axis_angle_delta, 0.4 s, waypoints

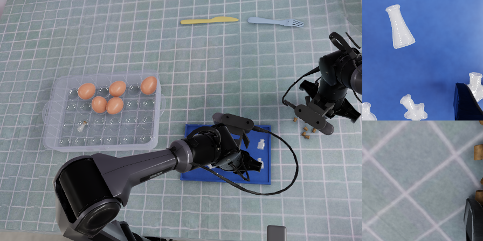R 336 -149 13, -3 0 -100, 65 76 -2, 6. L 210 71 28, 13 -4 -99, -31 -95 0, 28. Camera -30 7 863, 38 21 -90, 6 -98 -21

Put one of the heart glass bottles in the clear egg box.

right position: 0.0 0.5 3.7; rotation: 0.08 -0.96 0.27 6.8; gripper: 0.2
left position: -0.3 0.5 -1.0; rotation: 0.75 0.63 0.20 1.1; gripper: 2.9
